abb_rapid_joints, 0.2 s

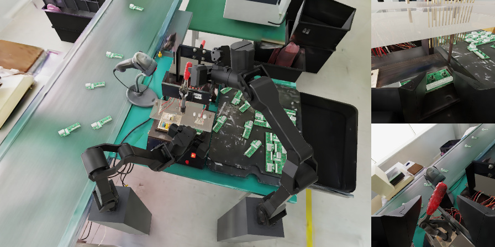R joints 33 97 110 -36 -20 19, 380 6 394, 54 75 -38, 62 -66 -42, 50. L joints -56 101 37 41 -22 -8, 304 -18 94, 80 -49 -35, -53 -85 -2, 34. Camera -142 12 942, 50 2 -87, 8 -100 2
T_ROB_R: MoveAbsJ [33.1,97.3,109.6,-35.8,-19.5,18.8], vmax, fine, tool0;
T_ROB_R: g_MoveTo 49.6;
T_ROB_L: MoveAbsJ [-55.8,100.8,37.2,41.5,-22.4,-7.6], vmax, fine, tool0;
T_ROB_L: g_MoveTo 34.2;

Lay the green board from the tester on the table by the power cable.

T_ROB_R: g_MoveTo 49.4;
T_ROB_L: MoveAbsJ [-56.9,98.5,34.7,41.6,-22.8,-7.7], vmax, fine, tool0;
T_ROB_L: g_MoveTo 27.6;
